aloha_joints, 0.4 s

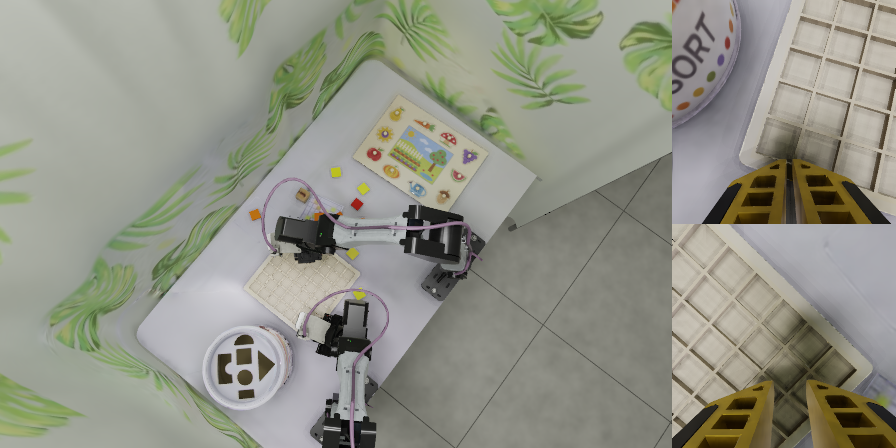R joints 31 108 67 -30 -4 -14, 342 -13 46, 26 24 -94, 71 -70 2, 21. L joints -58 77 24 -28 -34 -74, 178 121 19, 54 19 -82, 33 -94 0, 4. Camera 155 66 1352, 11 -14 -98, -78 -62 0
[-1.005, 1.340, 0.415, -0.487, -0.585, -1.291, 0.04, 0.538, 1.877, 1.172, -0.518, -0.075, -0.246, 0.22]

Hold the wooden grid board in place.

[-0.999, 1.352, 0.422, -0.482, -0.565, -1.277, 0.03, 0.536, 1.919, 1.145, -0.465, -0.090, -0.238, 0.21]
